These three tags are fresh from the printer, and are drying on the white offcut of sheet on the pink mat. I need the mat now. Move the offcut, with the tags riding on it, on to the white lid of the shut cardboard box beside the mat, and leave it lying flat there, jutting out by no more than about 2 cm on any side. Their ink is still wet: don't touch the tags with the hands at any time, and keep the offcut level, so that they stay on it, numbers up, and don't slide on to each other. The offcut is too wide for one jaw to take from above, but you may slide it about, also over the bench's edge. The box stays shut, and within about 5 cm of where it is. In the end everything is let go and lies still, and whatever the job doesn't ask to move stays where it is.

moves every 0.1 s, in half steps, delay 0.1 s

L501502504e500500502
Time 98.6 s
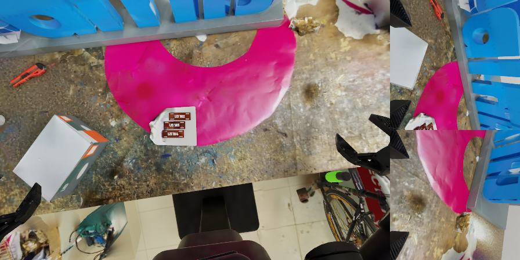C586 R598674259460558570587500550103e580652144 L380642226519559578597500476103e408650128

L506506513e499502506
L511514528503504496500e498506512
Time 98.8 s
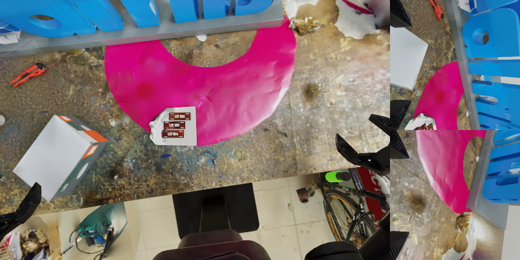C586 R598674259460558570587500550103e580652144 L380643227519560578597500476103e408650129

L519522544503506494500e496510520
L526528558503506494500e493512525
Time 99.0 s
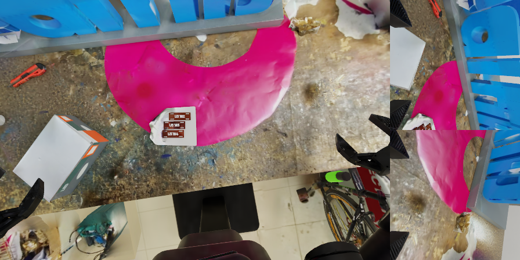C586 R598674259460558570587500550103e580652144 L381644230520559578597500475103e408651130

L538532570503508494500e492514531
L547538577503510492500e492516535
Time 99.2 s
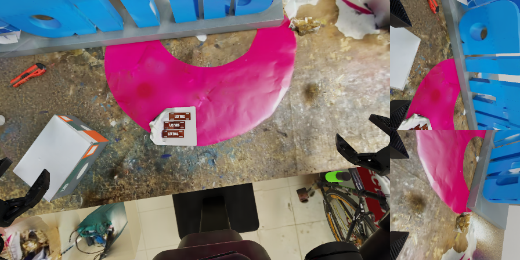C586 R598674259460558570587500550103e580652144 L384647236523558579596498473103e408652132

L558542584501512492500e493516539
L572546588501512492500e492516543
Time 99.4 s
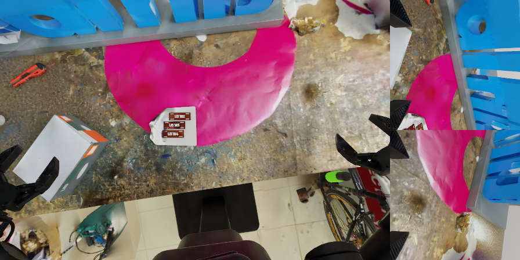C586 R598674259460558570587500550103e580652144 L388651244526556578596496471103e407654136

L585548592501512492500e494516546
L598550591499514494500e496516548
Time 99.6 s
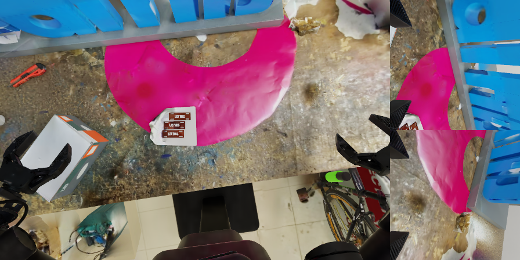C586 R598674259460558570587500550103e580652144 L395656253530555578594494468103e406655140

L609552586499514496500e495516550
L620554578499514496500e497514548
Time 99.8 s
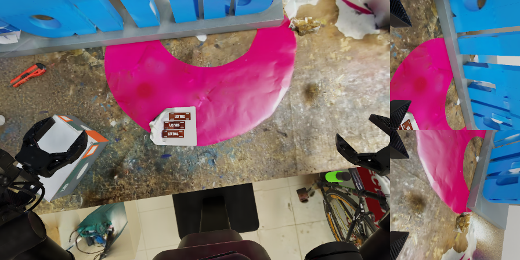C586 R598674259460558570587500550103e580652144 L405662262534555576593492464103e406657145

L628556568496516497500e497512548
L632556558494516499500e497510550
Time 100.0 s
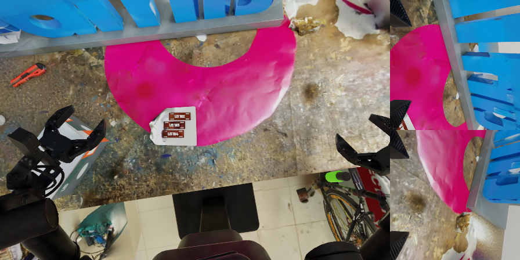C586 R598674259460558570587500550103e580652144 L420669271538556574591491459103e406658151

L636556547494516501500e499508551
L634558532493514503500e500508545
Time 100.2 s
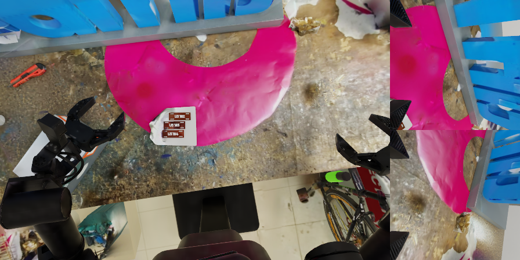C586 R598674259460558570587500550103e580652144 L430674275541557571589490456103e406659154

L631558517493514505500e501506541
L625558506495516507500e499504538
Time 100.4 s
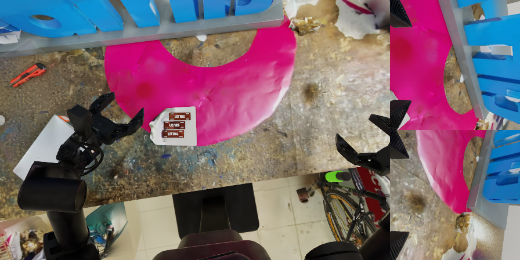C586 R598674259460558570587500550103e580652144 L443680278543559568588491453103e406660159

L614558496494514509500e500502536
L604558484492512511500e500500535
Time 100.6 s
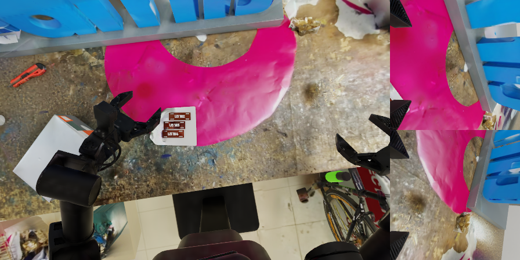C586 R598674259460558570587500550103e580652144 L454686278544562565586492449103e406660162

L594552476494512511500e498500532
L578548473494512511500e499500528
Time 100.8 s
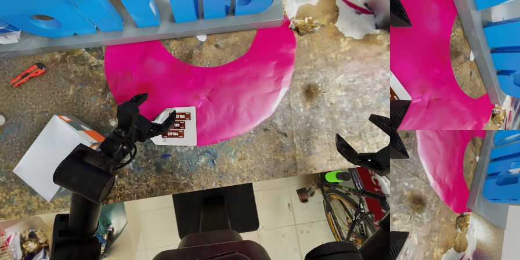C586 R598674259460558570587500550103e580652144 L464692277544565562584494447103e406660165

L564546473494510511500e500500524
L551538475496508509500e498498520
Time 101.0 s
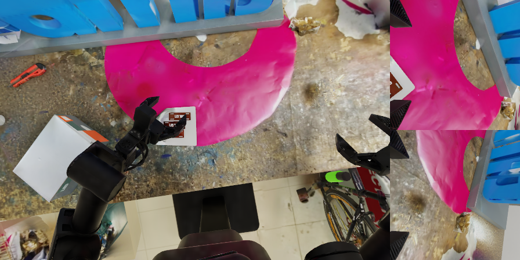C586 R598674259460558570587500550103e580652144 L472697274543568559583497444103e406660168

L541532477497508508500e498498514
L527524483497506506500e500498512
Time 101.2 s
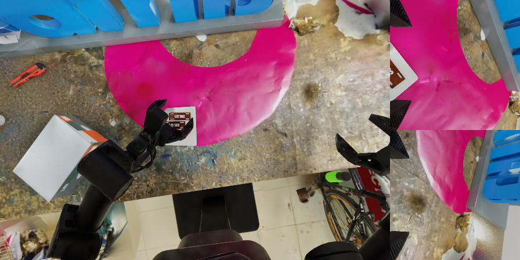C586 R598674259460558570587500550103e580652144 L477701271542571557581499441103e406660170

L516514489e499500508
L505506495e500500502
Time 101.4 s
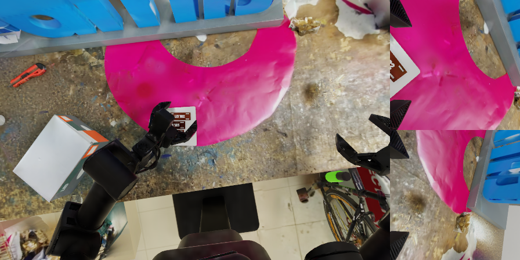C586 R598674259460558570587500550103e580652144 L479702270542571556580499440103e406660170

hold
hold
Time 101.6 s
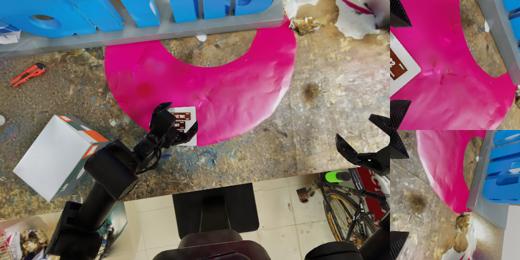C586 R598674259460558570587500550103e580652144 L479703270542572556580499440103e406660171

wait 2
L505510505
L512518510
L518520513
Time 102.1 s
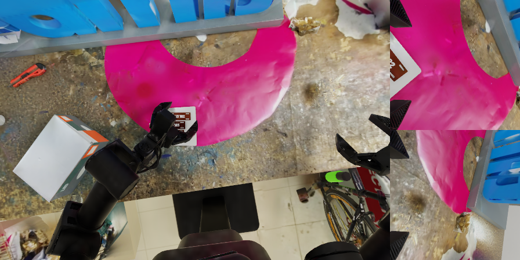C586 R598674259460558570587500550103e580652144 L479704270542572556580500440103e406660171

L518520515
L518520515
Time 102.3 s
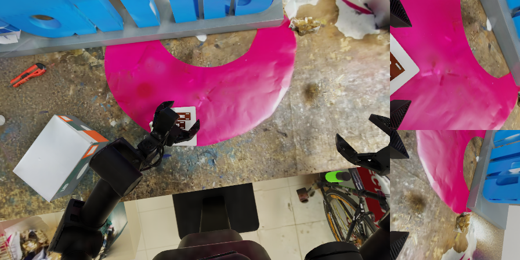C586 R598674259460558570587500550103e580652144 L481707272542572556580499440103e407661172

L518520515
L518520515
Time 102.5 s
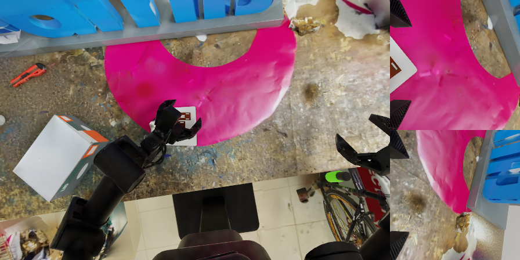C586 R598674259460558570587500550103e580652144 L482709273542572556580499440103e408661173

L514514513
L509512506
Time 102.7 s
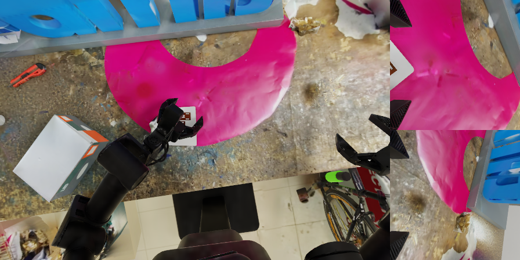C586 R598674259460558570587500550103e580652144 L484711274542572556580499440103e409662174

L505512505
L504514501
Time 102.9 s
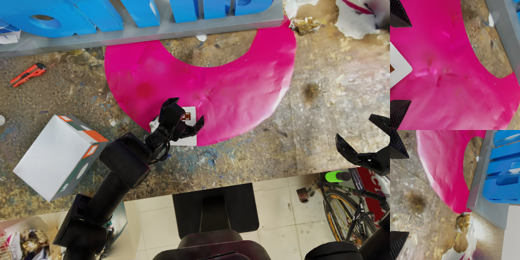C586 R598674259460558570587500550103e580652144 L484712275542572556580499440103e410662175

L502510498
L494506489500498502500
